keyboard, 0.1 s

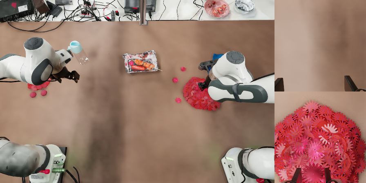R 378 968 392, 0 100 2, 98 0 22, 36. L -404 888 410, 0 100 0, 100 0 -1, 87. Camera 1070, -2 93 36, 100 2 0

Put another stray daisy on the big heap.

R> d3 f7 w1 x35
